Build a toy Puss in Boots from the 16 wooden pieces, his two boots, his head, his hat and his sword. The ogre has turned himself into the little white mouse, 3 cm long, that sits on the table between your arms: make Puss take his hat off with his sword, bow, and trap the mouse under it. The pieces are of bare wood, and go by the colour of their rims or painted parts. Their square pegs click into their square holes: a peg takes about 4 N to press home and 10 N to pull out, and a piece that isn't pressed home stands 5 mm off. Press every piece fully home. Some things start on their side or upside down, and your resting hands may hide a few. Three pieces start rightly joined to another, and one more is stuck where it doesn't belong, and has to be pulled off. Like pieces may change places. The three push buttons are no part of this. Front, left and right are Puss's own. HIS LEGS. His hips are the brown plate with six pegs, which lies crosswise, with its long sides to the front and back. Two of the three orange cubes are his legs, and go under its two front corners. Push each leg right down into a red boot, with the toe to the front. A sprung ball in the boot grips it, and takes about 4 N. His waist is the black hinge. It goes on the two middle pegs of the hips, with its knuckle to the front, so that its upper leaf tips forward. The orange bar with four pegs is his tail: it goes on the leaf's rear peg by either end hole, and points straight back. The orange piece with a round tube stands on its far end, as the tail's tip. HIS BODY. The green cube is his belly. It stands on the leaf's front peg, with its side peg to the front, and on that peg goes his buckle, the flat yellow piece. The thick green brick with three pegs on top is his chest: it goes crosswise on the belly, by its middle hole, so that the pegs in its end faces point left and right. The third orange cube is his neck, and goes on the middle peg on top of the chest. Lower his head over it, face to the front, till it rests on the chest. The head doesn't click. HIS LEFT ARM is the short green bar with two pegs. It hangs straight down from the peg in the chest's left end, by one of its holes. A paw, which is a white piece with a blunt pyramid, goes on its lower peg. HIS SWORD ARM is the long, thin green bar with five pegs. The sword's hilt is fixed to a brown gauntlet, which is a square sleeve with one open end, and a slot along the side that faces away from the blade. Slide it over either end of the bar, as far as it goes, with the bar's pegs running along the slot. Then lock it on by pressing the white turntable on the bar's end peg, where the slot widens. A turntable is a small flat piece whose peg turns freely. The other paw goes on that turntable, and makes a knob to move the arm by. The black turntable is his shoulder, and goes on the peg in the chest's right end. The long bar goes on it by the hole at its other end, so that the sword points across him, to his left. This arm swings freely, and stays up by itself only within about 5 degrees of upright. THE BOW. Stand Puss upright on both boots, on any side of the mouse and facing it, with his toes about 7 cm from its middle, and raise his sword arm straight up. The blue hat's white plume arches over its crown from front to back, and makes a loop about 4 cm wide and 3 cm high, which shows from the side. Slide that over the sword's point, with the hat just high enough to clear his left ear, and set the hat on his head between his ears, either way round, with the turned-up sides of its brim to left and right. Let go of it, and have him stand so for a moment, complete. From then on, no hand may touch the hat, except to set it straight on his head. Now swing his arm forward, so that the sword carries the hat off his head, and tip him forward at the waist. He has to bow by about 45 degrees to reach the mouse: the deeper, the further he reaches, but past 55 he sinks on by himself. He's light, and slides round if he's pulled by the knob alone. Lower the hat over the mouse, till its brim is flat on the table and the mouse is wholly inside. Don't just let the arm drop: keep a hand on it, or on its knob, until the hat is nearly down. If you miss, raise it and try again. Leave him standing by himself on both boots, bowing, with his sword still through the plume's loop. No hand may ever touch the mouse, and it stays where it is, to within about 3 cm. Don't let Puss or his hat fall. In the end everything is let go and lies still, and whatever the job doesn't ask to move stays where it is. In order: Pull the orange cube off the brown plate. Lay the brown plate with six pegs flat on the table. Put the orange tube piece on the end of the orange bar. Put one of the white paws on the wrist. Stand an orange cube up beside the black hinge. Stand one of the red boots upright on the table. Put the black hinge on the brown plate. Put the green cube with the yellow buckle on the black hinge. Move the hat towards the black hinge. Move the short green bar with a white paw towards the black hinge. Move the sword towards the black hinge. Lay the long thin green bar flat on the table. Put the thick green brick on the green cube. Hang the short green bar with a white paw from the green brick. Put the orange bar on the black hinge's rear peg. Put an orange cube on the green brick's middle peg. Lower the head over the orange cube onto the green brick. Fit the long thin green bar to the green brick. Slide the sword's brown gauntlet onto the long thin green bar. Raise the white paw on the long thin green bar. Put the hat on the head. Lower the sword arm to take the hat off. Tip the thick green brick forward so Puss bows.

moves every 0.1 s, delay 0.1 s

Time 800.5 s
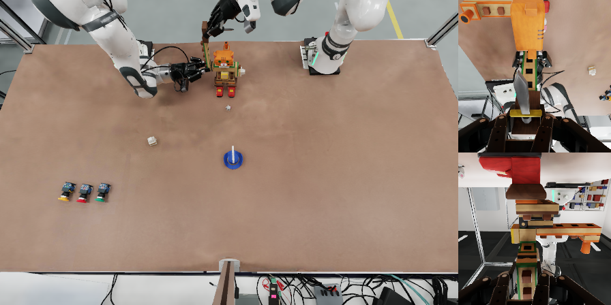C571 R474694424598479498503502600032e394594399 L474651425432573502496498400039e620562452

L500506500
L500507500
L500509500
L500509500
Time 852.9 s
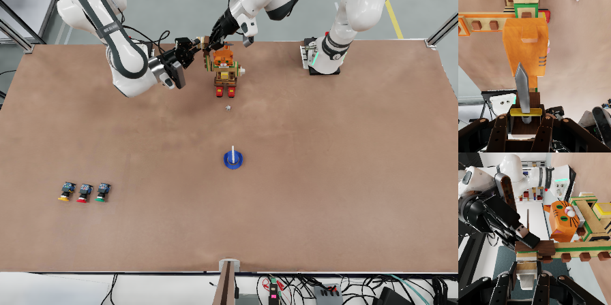C571 R467662423575505566494600498032e373564439 L474666425433574500496497400039e609564452

R491499503499502497490 L507504500
R492499503499502497490 L506504501
R493499503499502497490 L505504501
R493499503 L505504501
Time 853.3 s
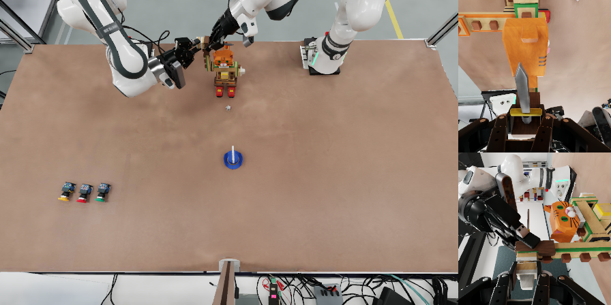C571 R467662423576504565496600498032e373564439 L473666425433574500496497400039e609564452

R493499503 L505504500
R493499503 L505504500
R494499503 L505504500
R494499503 L505504500
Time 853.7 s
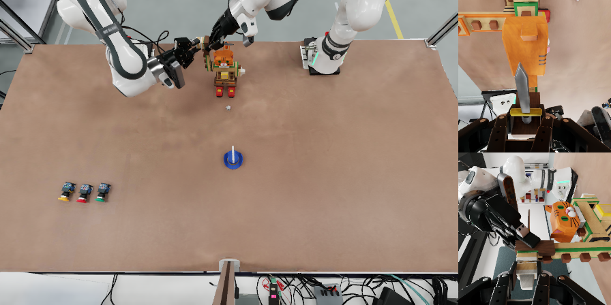C571 R466662424576504564497600498032e373564439 L473666425433574500496497400039e609564452

R495499502 L505504500
R495499502 L506504500
R496499502 L507504499
R497499502 L507504499
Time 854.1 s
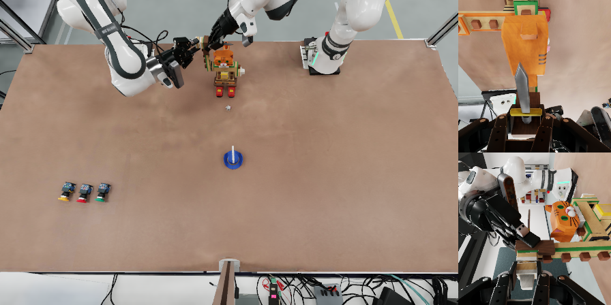C571 R466662424577504564497600498032e372564439 L473666425433574500496497400039e609564452

R498499501 L508504499
R498499501 L508504499
R498499501 L508504499
R498499501 L508504499
R498499501 L508504499
R498499501 L508504499
R498499501 L508504499
R498499501 L508504499
R498499501 L508504499
R501500501 L506504499
R504500500 L505504499
R504500500 L505504499501500499515
R504500500 L505504499501500499515
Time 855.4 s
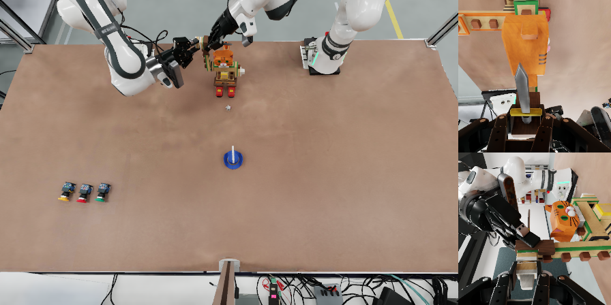C571 R466662424577504564497600498032e372564439 L473666425433574500496497400039e608564452

R504500500 L505504499501500499515
R504500500 L504502499501500500509
R504501500 L500493500
R504501500 L498486502
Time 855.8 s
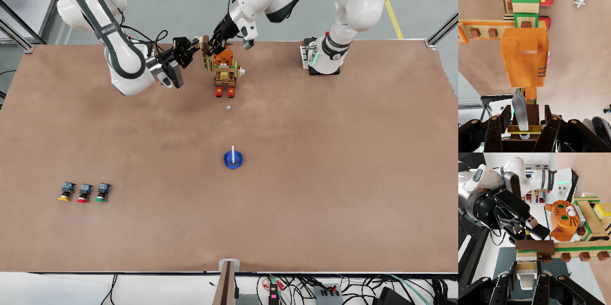C571 R465662424577503564497600498031e372564440 L475671424435576501496497400054e607564452

R504501499 L497485502
R504501499 L497486502
R504501498 L499488502
R503501498 L501492503
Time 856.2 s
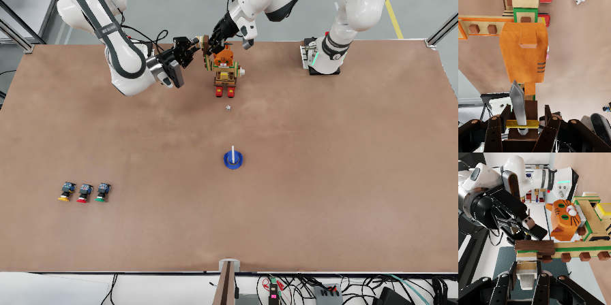C571 R466662424576504564498600497031e372564440 L473668424434575501496497400054e608564452

R503501498 L502496503
R502502498 L506496502
R502502498 L511494502
R502502498 L521484501
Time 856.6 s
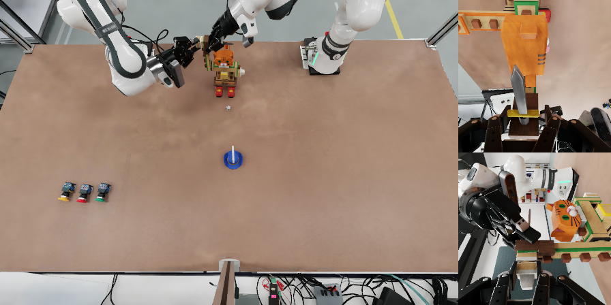C571 R466661424576504565498600497031e373564440 L473666425432574501496498400054e611563452

R502502498 L530475500
R502502499 L534473499
R501502499 L532477498495505497477
R501502499 L527484498488511496477
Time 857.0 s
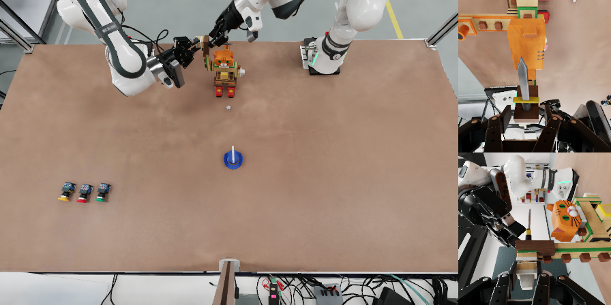C571 R466661424576504564498600497031e373564440 L479658424432574502493496400052e619562452

R501502499 L521491495484515495478
R501502499 L516496492482516494494
R501502500 L513499489481518494500
L511500486481519494500
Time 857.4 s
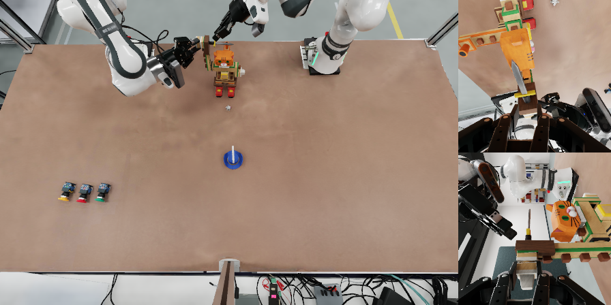C571 R466661424576504564497600497031e373564439 L483653423435576500477481405031e627562453

L510500484480520494500
L509499482480520494500
L508498480481521494500
L507497478481521493500
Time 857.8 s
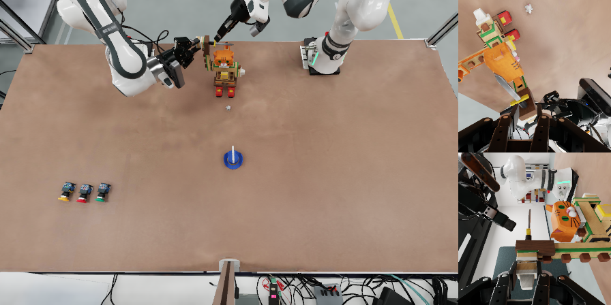C571 R466661424576504564497600498031e373564439 L486653420439579499457465417031e629562453

L506497476481521493500
L505497475481521493500
L505499475482521494500
L505500475482521493500
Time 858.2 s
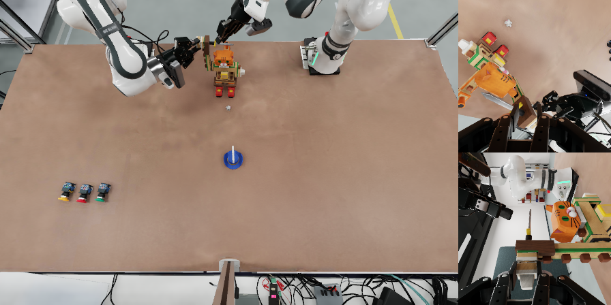C571 R467662424576503564497600498031e373564439 L488651414442582498438454436031e630562452

L505501476483520493500
L503501478484518494500
L501501480487515495500
L500502485490510496500
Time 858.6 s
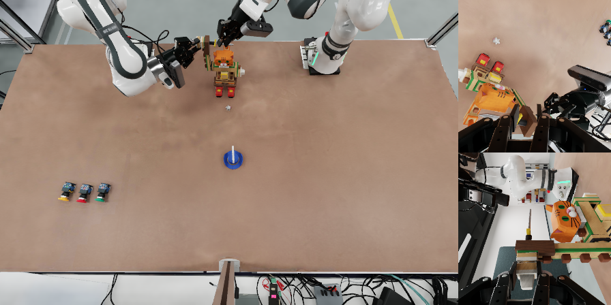C571 R467662424576503564497600498031e373564439 L490651409445583497426449457031e630562451

L500504486491508495500
L499504487491509495500
L499504485491510495500
L499504483491510495500
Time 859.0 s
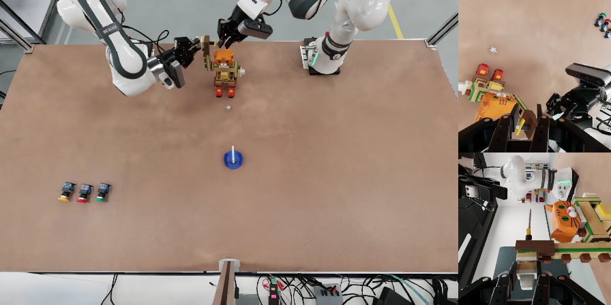C571 R467662424576503564497600498031e373564439 L490650407446584496421448468031e630562451

L498505484492507495500
L497505488494504496500
L495506491496502497500
L495506492497501497500
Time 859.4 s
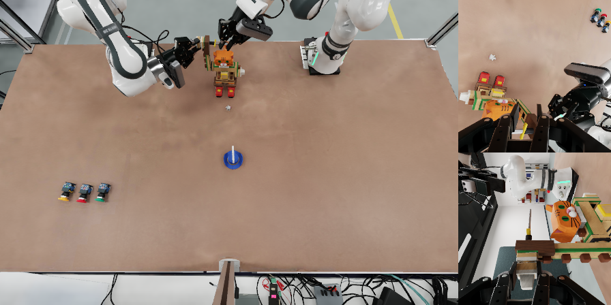C571 R467662424576503564497600498031e373564439 L491650405447585496418448475031e630562451

L495506492497501497500
L495506493497501497500
L495506493497500497500
L494505495
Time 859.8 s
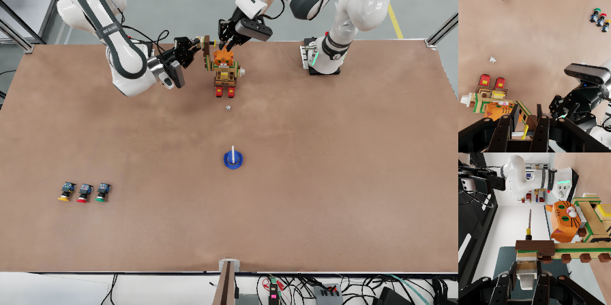C571 R467662424576503564497600498031e373564439 L491650404448586495417449478031e629562450

L495504498
L497502500
hold
hold
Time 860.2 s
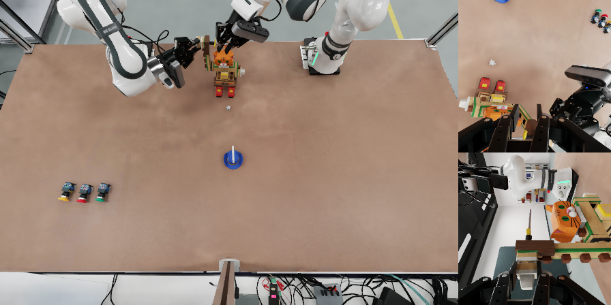C571 R467662424576503564497600498031e373564439 L489652403450586494416450477031e627562450

L502498500
L502498500
L503498500
L503498501
L503498501
L502498501
L502498501
L504499495496507499500
L505499488492514497500
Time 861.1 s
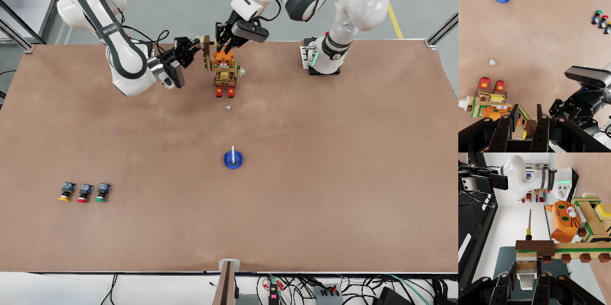C571 R467662424576503564497600498031e373564439 L489652403450586493416450478031e627562449

L506499483488520495500
L505499480487523494500
L503500480486525494500
L501502480486525494500
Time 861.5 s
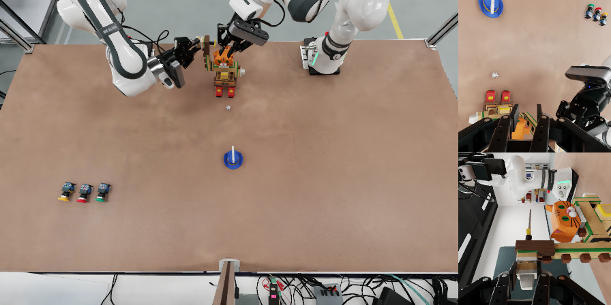C571 R467662424576503564497600498031e373564439 L492651397453588492412453501031e627562449

L499504480486526493500
L498506480486526493500
L496508478486526492500
L494509477486526492500
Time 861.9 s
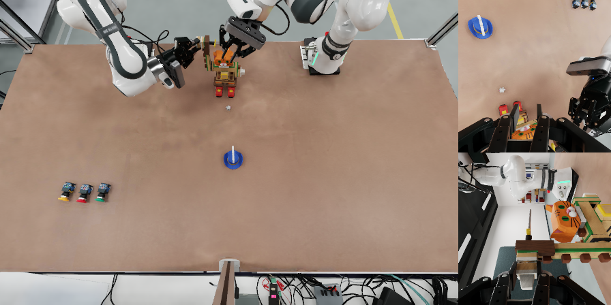C571 R467662424576503564497600498031e373564439 L495651391456589491413460528031e626562447

L494510476487526492500
L493510476487526492500
L494510476487526491500
L494510476487526491500
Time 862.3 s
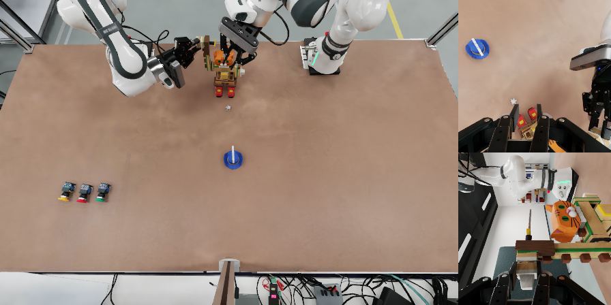C571 R467662424576503564497600498031e373564439 L496652385460591490421471554031e623562446

L494510476487526491500
L494511476488526491500
L494511476488527491500
L494512475488527491500
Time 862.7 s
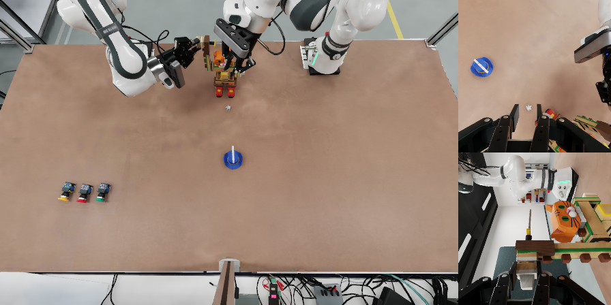C571 R467662424576503564497600498031e373564439 L497654378464593488435485574031e619563445

L494512475488527491500
L494513475489527491500
L494513476489527490500
L494514476489527490500
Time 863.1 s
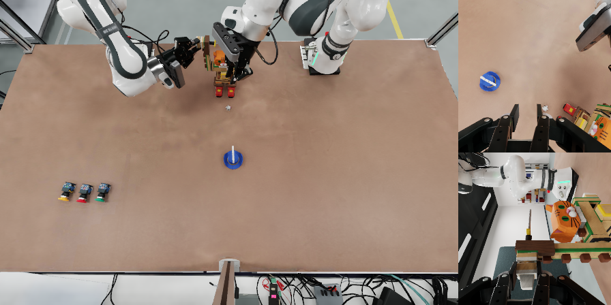C571 R467662424576503564497600498031e373564439 L497656372468594486456498590031e615563444

L494514475490527490500
L495515475490527490500
L496516474490527490500
L496516473491527490500
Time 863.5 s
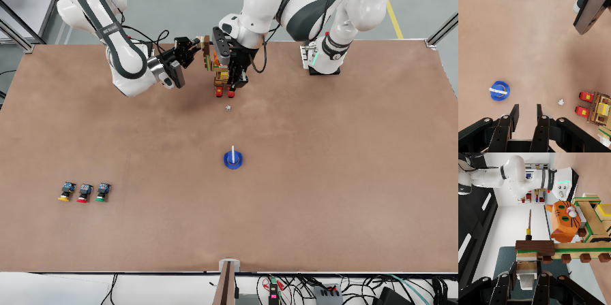C571 R467662424576503564497600498031e373564439 L498658366473595485481510598031e610564443

L496517473491527489500
L496518472491527489500
L496519472492527489500
L496520473492527489500
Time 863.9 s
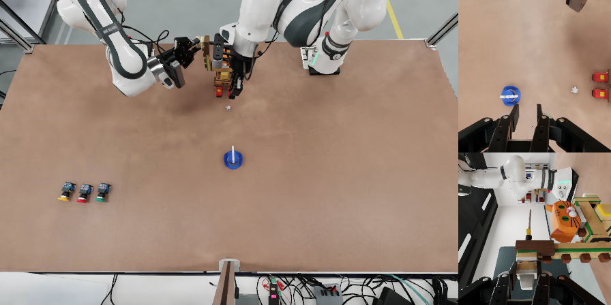C571 R467662424576503564497600498031e373564439 L499661360477596483508520598031e605566441

L496521473493527489500
L496521474493527489500
L496523474494528489500
L496524475494528489500
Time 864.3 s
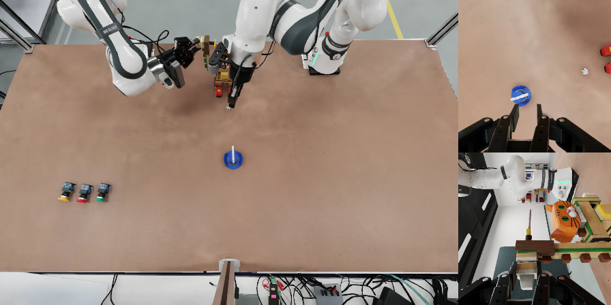C571 R467662424576503564497600498031e373564439 L500665353482596480535525590031e599568439

L495525476494528489500
L495526477495528489500
L495528477495528489500
L495529477495528489500
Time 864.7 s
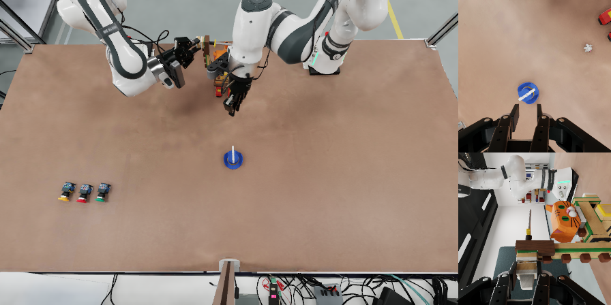C571 R467662424576503564497600498031e373564439 L500671347487597479560525576031e594570437

L495531477496528489500
L495533477496528489500
L494535477496528489500
L494537477496528489500
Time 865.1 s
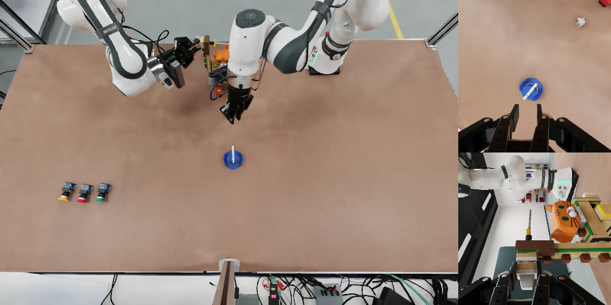C571 R467662424576503564497600498031e373564439 L501677341492597478580520556031e589574434

L493540477496528489500
L493543478496528489500
L493546480497527489500
L493547482498525490500
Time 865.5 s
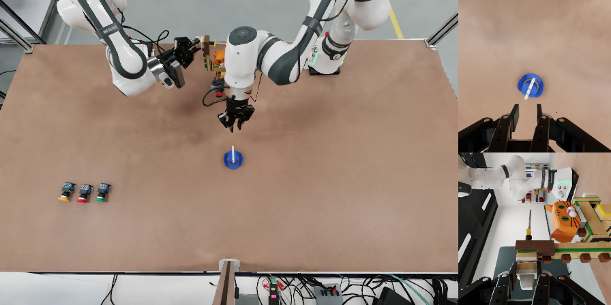C571 R467662424576503564497600498031e373564439 L502686337497597476594511533031e584578430

L493540485499521493500
L493536488499517495500
L494532490499514496500
L494528493500512496500
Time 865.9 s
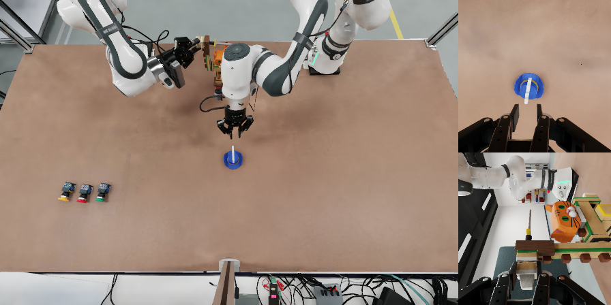C571 R467662424576503564497600498031e373564439 L502695334500597474599505517031e579582427

L494526494500511497500
L494524494500509498500
L495523494500508498500
L495522494500508498500
